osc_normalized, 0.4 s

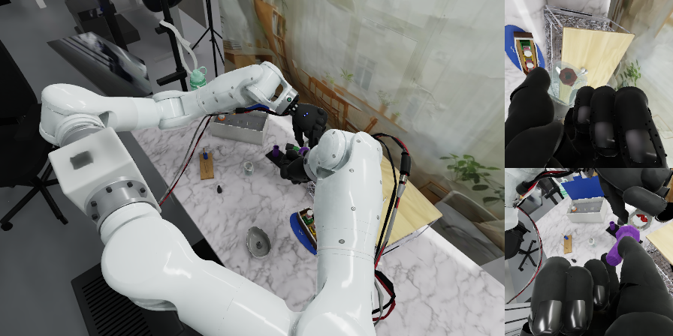R 435 -140 384, 76 39 -52, 65 -38 65, 14, tips 7 -129 191, 20 -144 183, 11 -119 114, 15 -111 103, 21 -115 96. L 542 -89 326, 11 -9 -99, 56 -82 14, 40, tips -35 129 204, -27 172 203, -11 118 119, -7 114 105, 2 117 92. Camera 42 -428 964, 37 47 -80, 79 -61 0

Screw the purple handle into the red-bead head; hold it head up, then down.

[0.000, 0.000, 0.000, 0.000, 0.000, 0.000, 1.00, 0.000, 0.000, 0.000, 0.000, 0.000, 0.000, 0.000, 0.000, 0.000, 0.000, 0.000, 0.000, 0.000, 0.000, 0.000, 0.002, 0.003, 0.002, 0.001, -0.001, 0.003, 1.00, 0.000, 0.000, 0.000, 0.000, 0.000, 0.000, 0.000, 0.000, 0.000, 0.000, 0.000, 0.000, 0.000, 0.000, 0.000]
